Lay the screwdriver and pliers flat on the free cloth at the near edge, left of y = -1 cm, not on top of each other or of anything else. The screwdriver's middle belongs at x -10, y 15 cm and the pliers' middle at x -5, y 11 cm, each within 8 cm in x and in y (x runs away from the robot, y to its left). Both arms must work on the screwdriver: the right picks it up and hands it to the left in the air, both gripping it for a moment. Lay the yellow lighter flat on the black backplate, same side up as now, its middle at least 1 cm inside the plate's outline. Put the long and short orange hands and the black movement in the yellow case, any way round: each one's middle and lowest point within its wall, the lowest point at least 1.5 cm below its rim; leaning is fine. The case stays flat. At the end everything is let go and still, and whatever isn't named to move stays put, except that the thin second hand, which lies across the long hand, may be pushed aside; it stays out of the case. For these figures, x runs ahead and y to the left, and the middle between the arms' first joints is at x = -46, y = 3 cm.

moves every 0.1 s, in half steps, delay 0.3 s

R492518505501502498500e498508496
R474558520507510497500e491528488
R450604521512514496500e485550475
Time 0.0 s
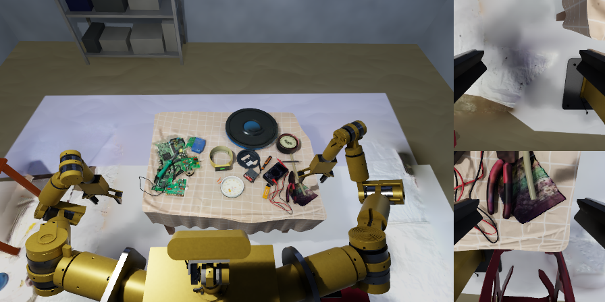C555 R604777398499600503600501502092e639728359 L369778374499600500600501501093e332731347

R434628509511512497500e483562466
R433620495509508501500e484556465
R451580489506504501500e490538473
R480530495e497514489
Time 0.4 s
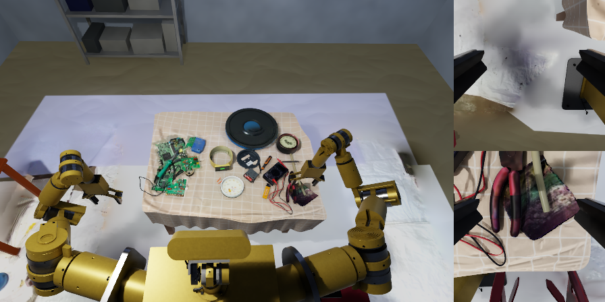C555 R595796402502599510600499494092e637734356 L369778374499600500600501501093e332731347

R497502505
R502494508
R502494508
R502494508
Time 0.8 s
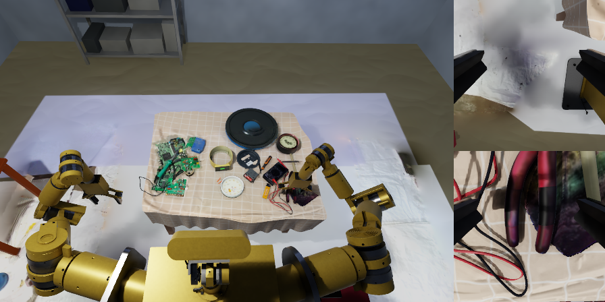C555 R588807399501599512600500493092e636740352 L369778374499600500600501501093e332731347

R502494508
R501496505
R501496503
hold
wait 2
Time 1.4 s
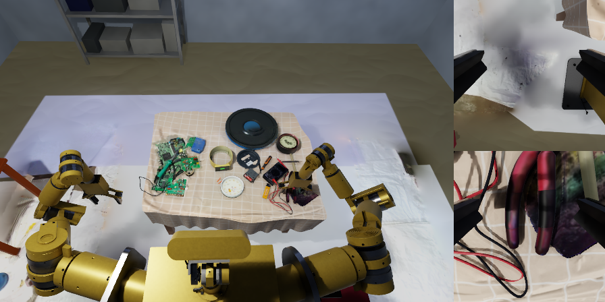C555 R588807400501599512600500492092e636740352 L369778374499600500600501501093e332731347

R500502500500500500470
R499504502500502500470
R502504501501502498480
R500506500
R500506500
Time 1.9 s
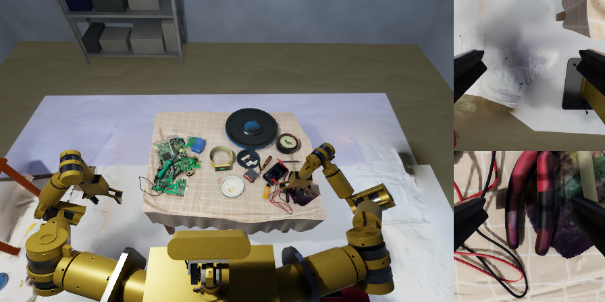C555 R589807401502599513600499492064e636740352 L369778374499600500600501501093e332731347

R500506500
hold
R500504500
R500504500
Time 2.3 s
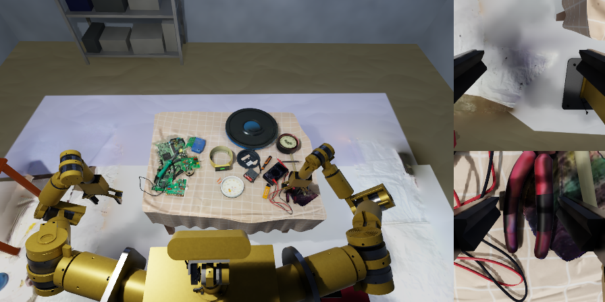C555 R589808401502599513600499491061e636740352 L369778374499600500600501501093e332731347

R499504497
R500506500
R500506500e510494499
R500504500e510492499
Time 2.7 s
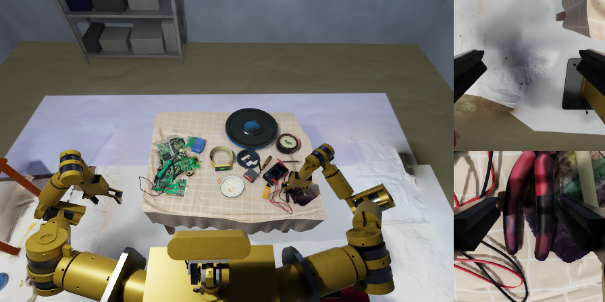C555 R589808401502599513600499491061e636740351 L369778374499600500600501501093e332731347

R502504501
R500506500
R501504498
R501504498
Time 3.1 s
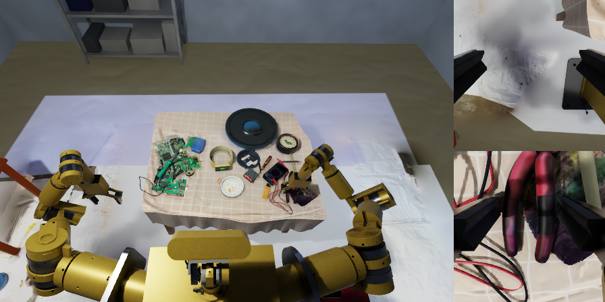C555 R589809401502599514600499491061e636740351 L369778374499600500600501501093e332731347

R500506500
R500500500
R500500500
hold
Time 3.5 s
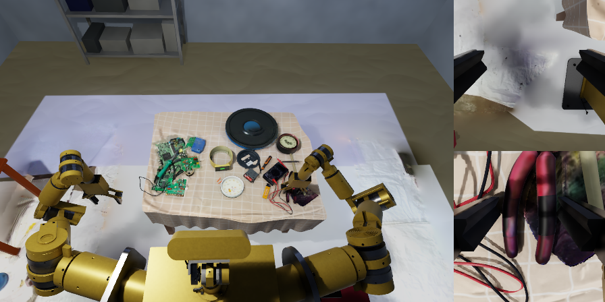C555 R588810401502599514600499491062e637740351 L369778374499600500600501501093e332731347

hold
R500498500500500500460
R500494500500500500460
R500492500500500500460
R500496500500500500460
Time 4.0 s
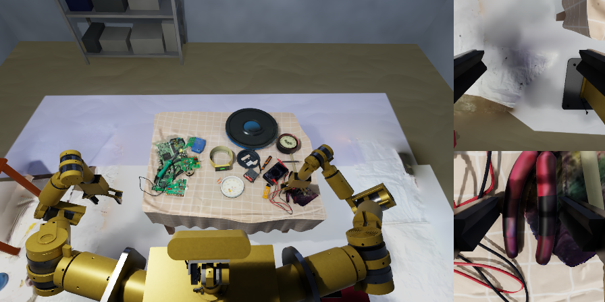C555 R589809402503599514600499491053e637740351 L369778374499600500600501501093e332731347

R500474500500500500460
R500454500500500500460
R497446505
R497446505
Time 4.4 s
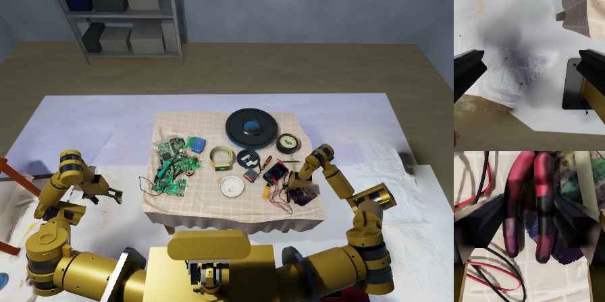C555 R590808400503599512600498491049e637739352 L369778374499600500600501501093e332731347

R473448502502486501490
R450452502503472502490
R439454501503466502490
R440454499503466502490
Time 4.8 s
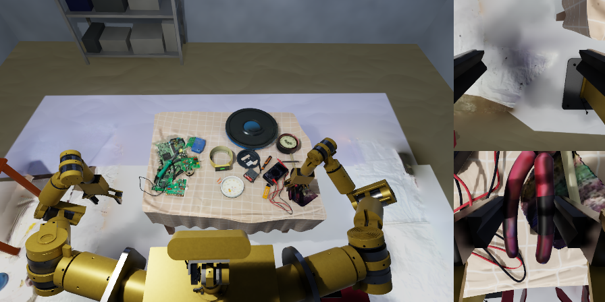C555 R588797401503599513600498494049e634735357 L369778374499600500600501501093e332731347

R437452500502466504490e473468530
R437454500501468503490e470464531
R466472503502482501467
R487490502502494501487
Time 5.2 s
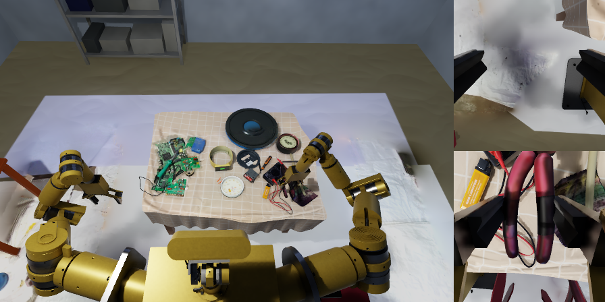C555 R576787400497599514598500519034e629731362 L369778374499600500600501501093e332731347

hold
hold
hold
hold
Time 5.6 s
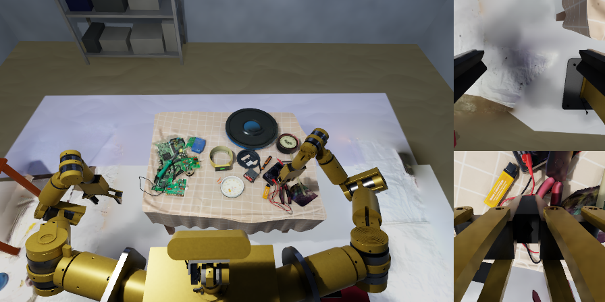C555 R571784400495599515596501527000e626727364 L369778374499600500600501501093e332731347

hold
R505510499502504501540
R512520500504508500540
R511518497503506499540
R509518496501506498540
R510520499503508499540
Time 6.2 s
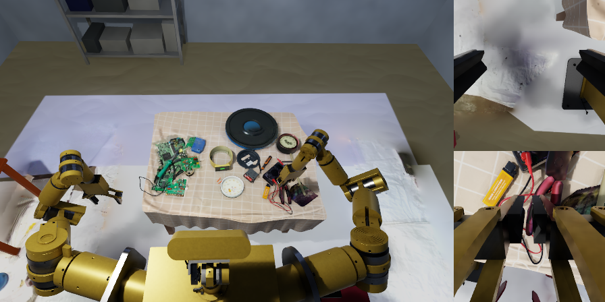C555 R572786400495599516597501526028e627728363 L369778374499600500600501501093e332731347

R510518499502506501532e521502489
R511518497502504501515e522500490
R513516498503506499500
R511516497503506499500
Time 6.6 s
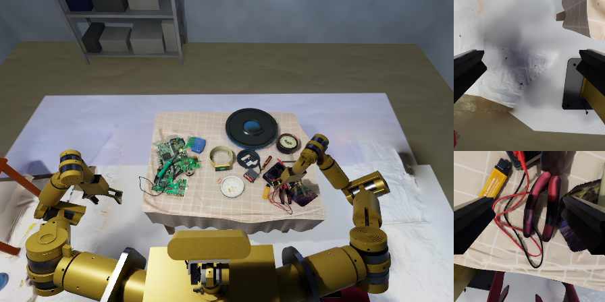C555 R573789400496598518598500521082e630731361 L369778374499600500600501501093e332731347

R508514498
R507512500500504500500
R505510499502504501500
R505510499503504499500e515494495
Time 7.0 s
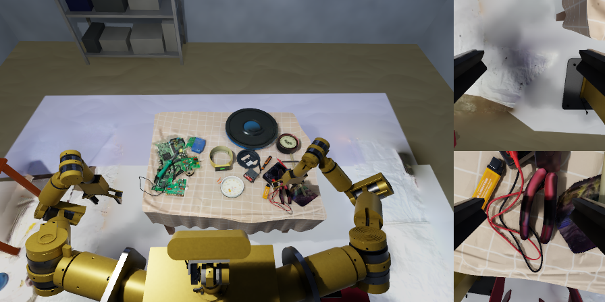C555 R575792399496598519598500519085e633731359 L369778374499600500600501501093e332731347

R507510500e515490498
R506506501500502500500
R504506500502504501500
R504506500
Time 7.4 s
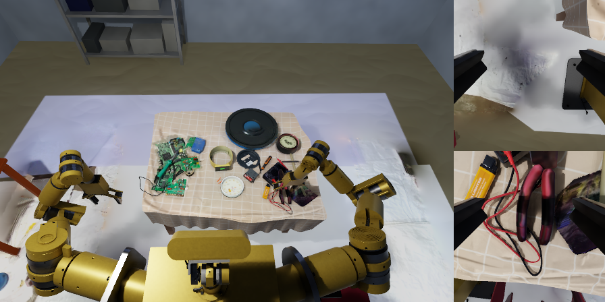C555 R576794399497598521599499516085e635731358 L369778374499600500600501501093e332731347

R504506498
R503506499
R503506499500502500500
R503504499e511488502
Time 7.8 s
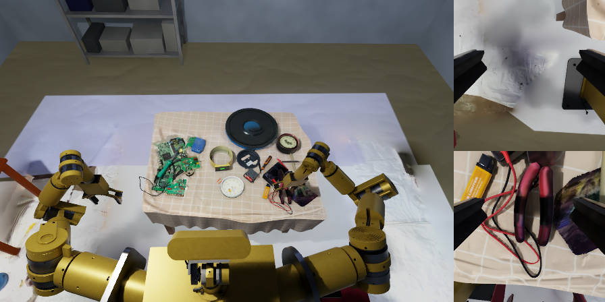C555 R577796399497598521599500515085e637731358 L369778374499600500600501501093e332731347

R503504499500504500500e511486502
R506502501
R503504502
R503504499503502499500
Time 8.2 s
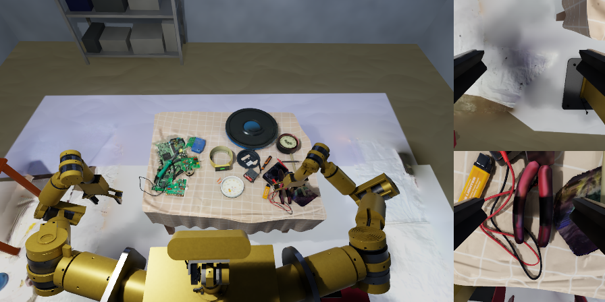C555 R577797399497598522599500513085e638730357 L369778374499600500600501501093e332731347

R503504499
R503506499
R503506499e512488500
R503504499500502500500e512486500
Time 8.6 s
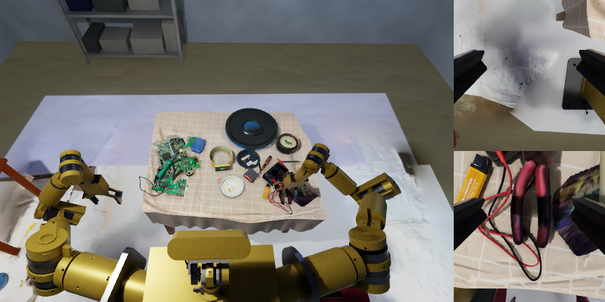C555 R578797399498597523599500511085e639730357 L369778374499600500600501501093e332731347

R505500503
hold
hold
hold
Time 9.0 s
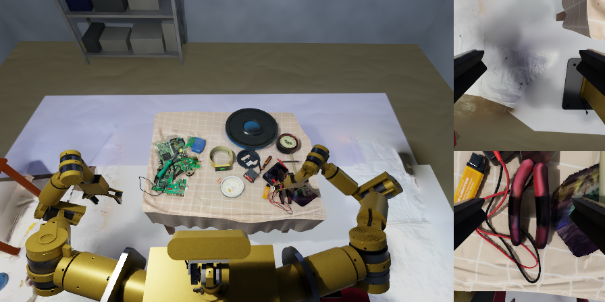C555 R578798399498597523599499511085e640729357 L369778374499600500600501501093e332731347

hold
R499508497504498505477
R498512496508496507477
R506516494508496507484
R505514496508496507500
R508514495507498504500
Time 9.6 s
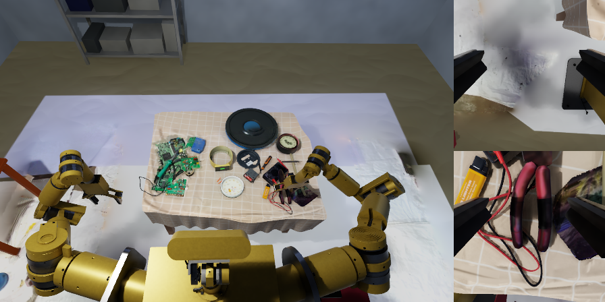C555 R578799399495596526599502512061e643729355 L369778374499600500600501501093e332731347

R505510496503498502500e528480489
R504508498e518478497
R505504503
R502506501
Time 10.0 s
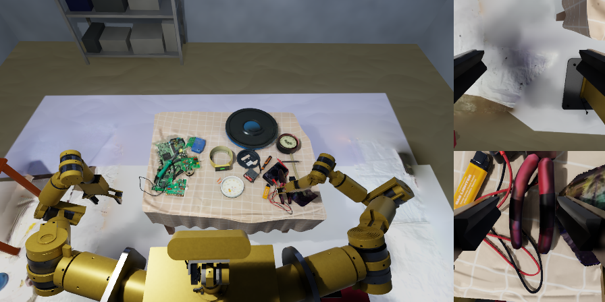C555 R577802398490595530599506515060e649728351 L369778374499600500600501501093e332731347

R500508500
R500508500
R500506500e506486501
Re508482502
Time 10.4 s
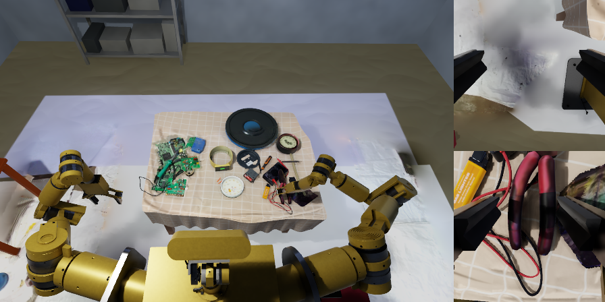C555 R578803398490595530599506515060e651726351 L369778374499600500600501501093e332731347

R503500502
R502502501
R500504500
R500506500
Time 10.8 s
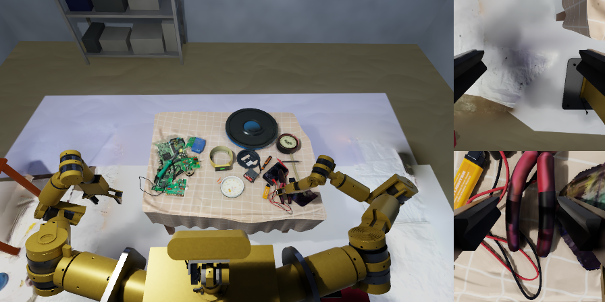C555 R578804399490595530599506515060e651725351 L369778374499600500600501501093e332731347

R500506500e506486501
R500506500e508484502
R502502504
R502502501
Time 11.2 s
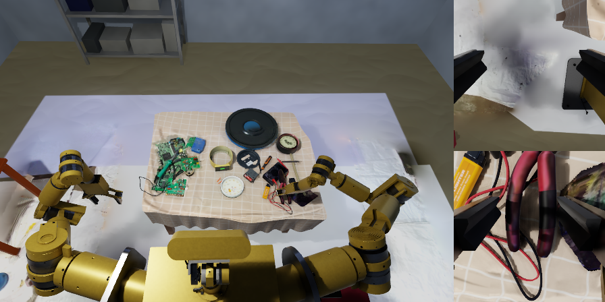C555 R578805398490595530599506515060e651724351 L369778374499600500600501501093e332731347

R500502500
R500504500
Re505486503
R500502500500500500460e505486503
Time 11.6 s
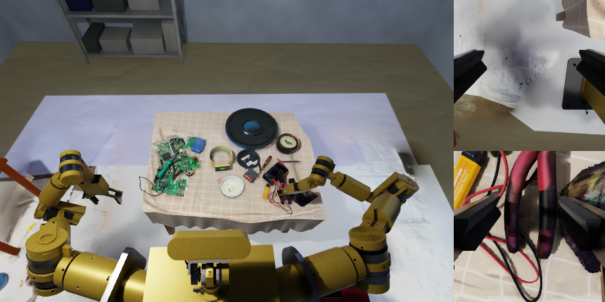C555 R578806398490595530599506515060e652722351 L369778374499600500600501501093e332731347

R502498504502500501460
R501498503500500500460
R502500501500500500460
R500500500500500500460
R501500498500500500460
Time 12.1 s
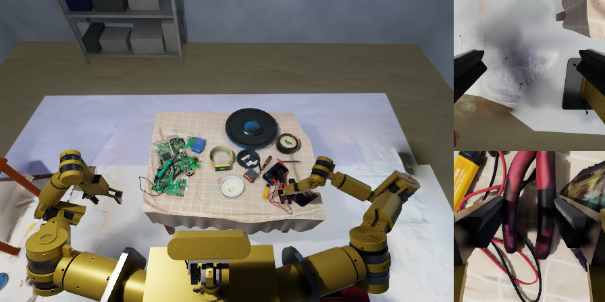C555 R579806398490595530599506515048e653721351 L369778374499600500600501501093e332731347

hold
hold
hold
hold
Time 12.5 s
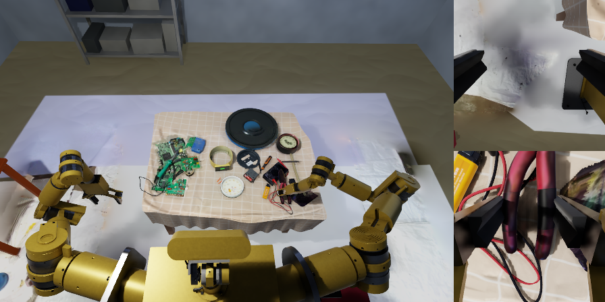C555 R578806398490595530599506515048e653721351 L369778374499600500600501501093e332731347

R500478500
R500456500
R499444506
R499444506
R472446504501486498490
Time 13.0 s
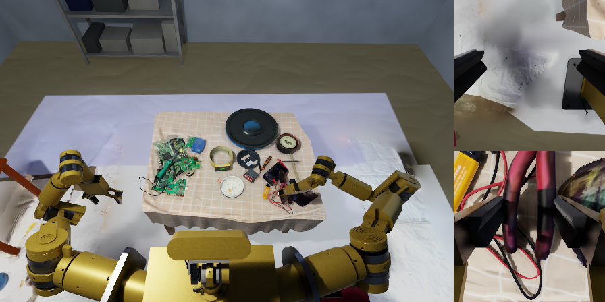C555 R579803398490595530599506515048e652719352 L369778374499600500600501501093e332731347

R445448502501472498490e467474536
R429448502502466501490e462472540
R435446503501466498490
R460466504501482498490
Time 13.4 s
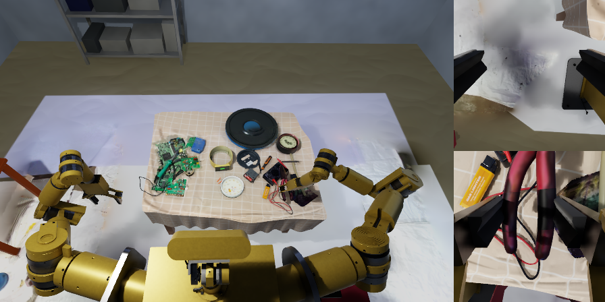C555 R574792398488595528597505524048e649715356 L369778374499600500600501501093e332731347

R482488503
hold
hold
hold
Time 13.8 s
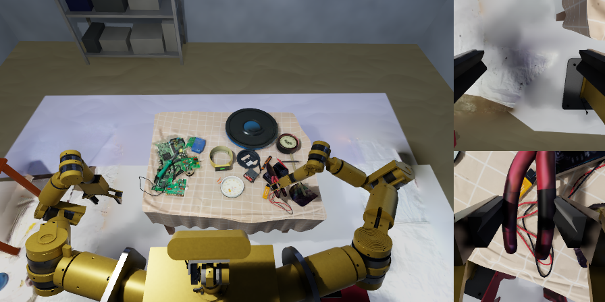C555 R565785398485595527592504539048e644712362 L369778374499600500600501501093e332731347

hold
R497498505e500500500
R487494518503498502490e491504504
R471488532506494501490e480508509
R458484547508490502490e467510515
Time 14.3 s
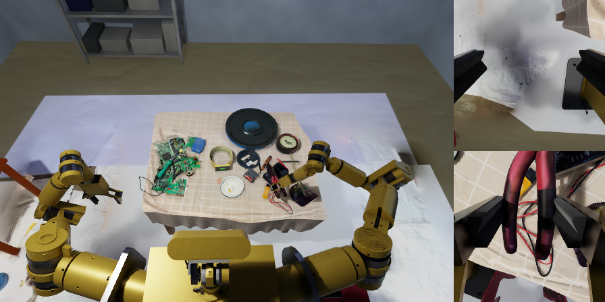C555 R565786398485595526592504539048e643713362 L369778374499600500600501501093e332731347

R443480559510486503490e458514519
R435476569511484502490e447516522
R424474571512482503490e434516524
R416472573512482503490e427518524
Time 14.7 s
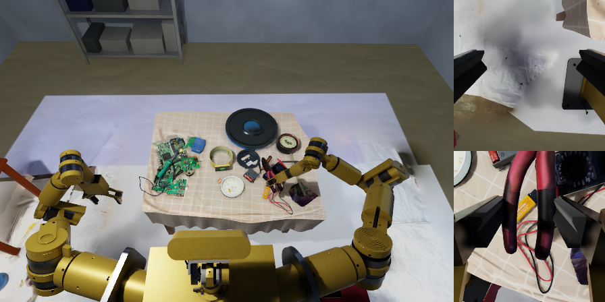C555 R558782408482593531589503545048e637714365 L369778374499600500600501501093e332731347

R415474572511480502490e417518522
R409476566509478501490e409516520
R407484558508478498490e402514516
R402490546505476496490e395510512
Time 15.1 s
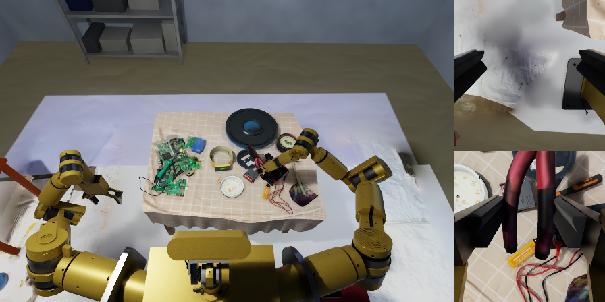C555 R543777424476590537581498558048e623718369 L369778374499600500600501501093e332731347

R402498532503472495490e392508505
R402506516501472494490e393506499
R403518498498470492490e392502493
R400528480495466490490e391498488
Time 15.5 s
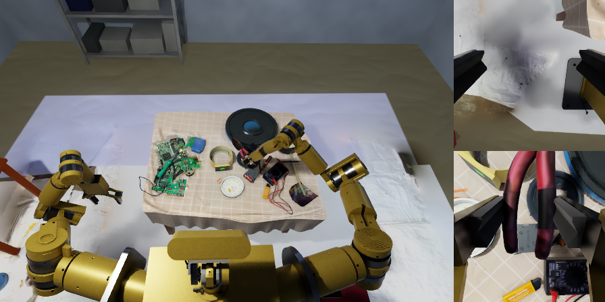C555 R525775436473589537569491572048e603720371 L369778374499600500600501501093e332731347

R402534462493464489490e393494480
R406538443490462489490e398492476
R411544428490460489490e405492471
R413544415490458489490e412490468
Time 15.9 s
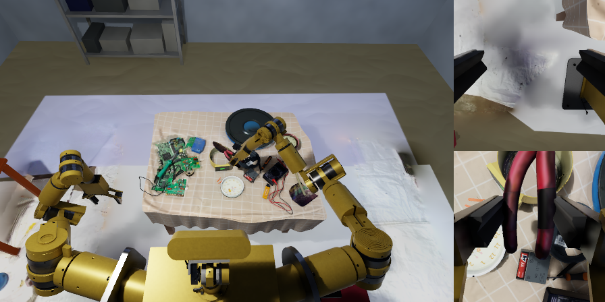C555 R507781434473592528548488587048e582720369 L369778374499600500600501501093e332731347

R421544406488458488490e417484467
R427540400487460490490e423482465
R436534401489460491490e435484465
R447530405491464492490e445486467
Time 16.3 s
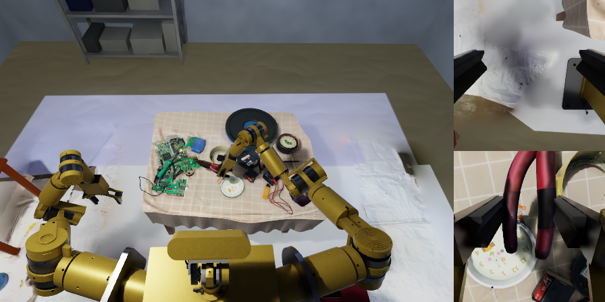C555 R492791418476596513519491598048e564718363 L369778374499600500600501501093e332731347

R458524414491470495490e455490470
R466518428493474496490e465490477
R476514446495480497490e474488482
R486506468497488498490e483492490
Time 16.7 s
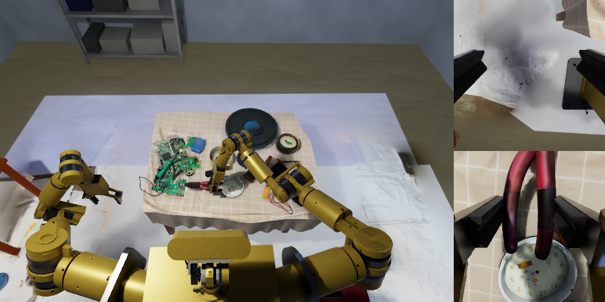C555 R482798400480598501492498600048e552715357 L369778374499600500600501501093e332731347

R494502487e491496495
R496498495
hold
hold
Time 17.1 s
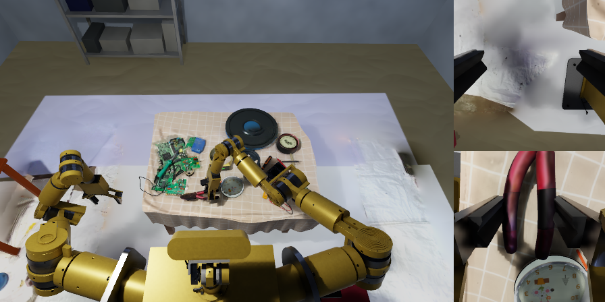C555 R479800392482598496482501598048e548714354 L369778374499600500600501501093e332731347

hold
R500512500e501504498
R500532500e502510497
R500536500e502510497
R501520498e501506498
R501506498
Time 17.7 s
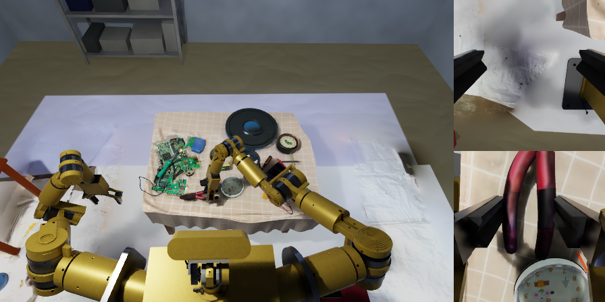C555 R478802393481598497482500598048e548714354 L369778374499600500600501501093e332731347

hold
hold
hold
hold
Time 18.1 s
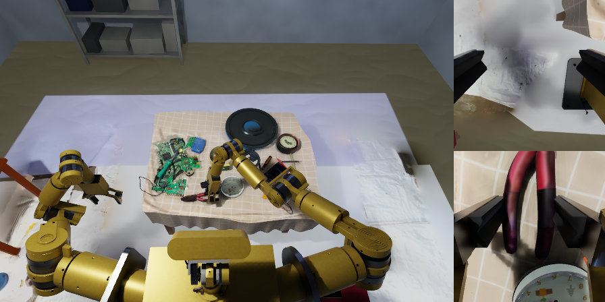C555 R479805393482598496482500598048e548715354 L369778374499600500600501501093e332731347

R500502500
R500504500
hold
R501504498
R500506500
R500504500
R501504498
R500504500
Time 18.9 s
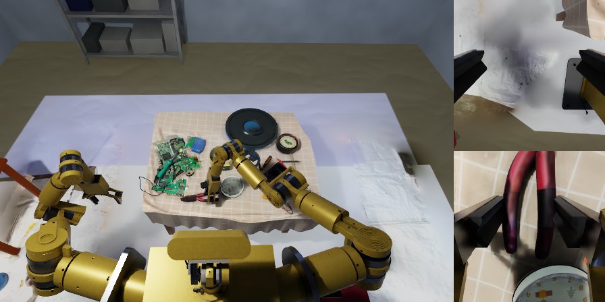C555 R479806393482598497482500598048e548716354 L369778374499600500600501501093e332731347

R500504500e507492509
R500504500e507492509
R505504508
R502504504
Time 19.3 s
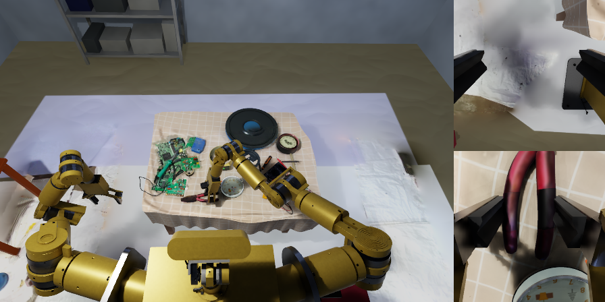C555 R478807392481598496481501598048e548716354 L369778374499600500600501501093e332731347

R500500500
hold
hold
hold
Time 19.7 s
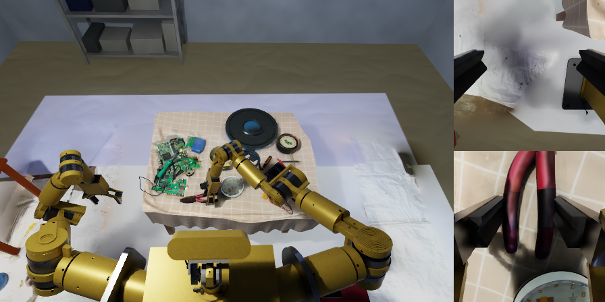C555 R478807392481598496481500598048e549715354 L369778374499600500600501501093e332731347

R500502500500500500517
R500502500500500500517
R500500500500500500515
hold
hold
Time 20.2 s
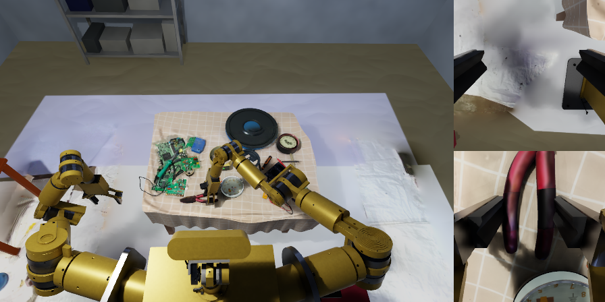C555 R478807392481598496481500598060e549715354 L369778374499600500600501501093e332731347

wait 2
R500468500
R500436500
R525434508502514501500
R551446512503528502500
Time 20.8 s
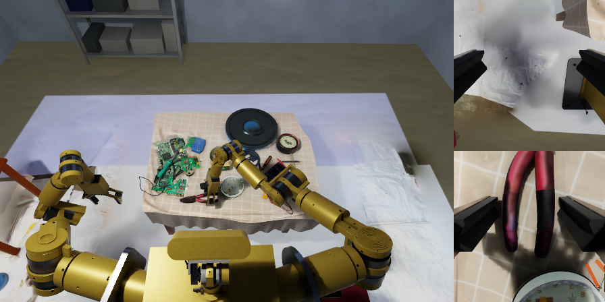C555 R478805392482598496481501598063e550716355 L369778374499600500600501501093e332731347

R540480510504518500500
R513500506
R501504498
hold
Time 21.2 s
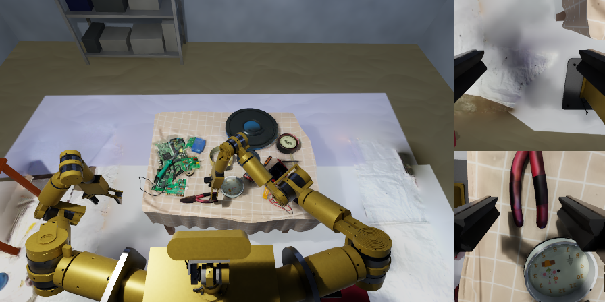C555 R485794394481598500494499600063e554719357 L369778374499600500600501501093e332731347

hold
R502500501e502500501
R505500503500504500500e503500502
R511500509498512499500e507504504
R518502513498516499500e511506504
R523500516501520498500e516510505
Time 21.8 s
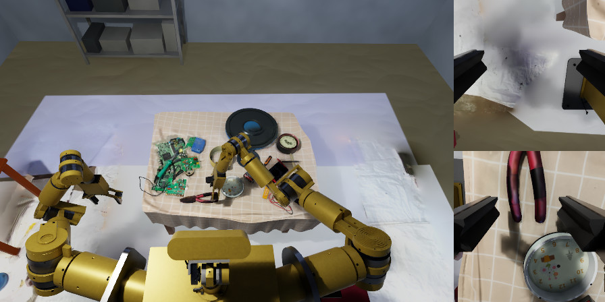C555 R485794394481598500495499600063e556721357 L369778374499600500600501501093e332731347

R531502519501526498500e519514507
R537504520499530497500e524516507
R542504523499534497500e525514508
R544504524501536498500e528516508
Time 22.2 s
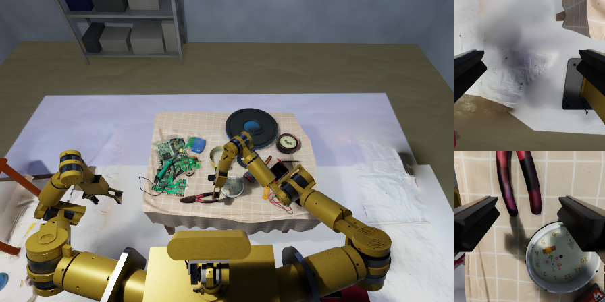C555 R489794397482598503511499599063e558723358 L369778374499600500600501501093e332731347

R551506524502538497500e531518507
R554506523502542497500e533518508
R557504522501544498500e535518507
R560504520501544498500e538520507
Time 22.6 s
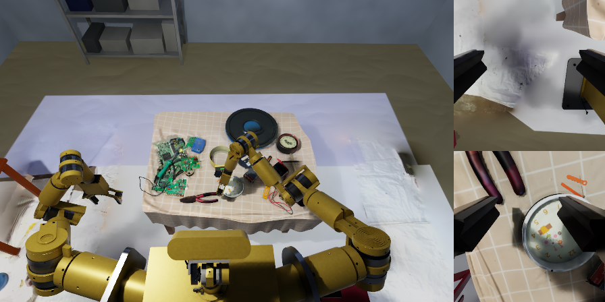C555 R498794401485599507538499592063e564726359 L369778374499600500600501501093e332731347

R563506519504546498500e538520507
R565506516504546498500e541520506
R567508512504546498500e542520504
R565506511505548499500e543520502
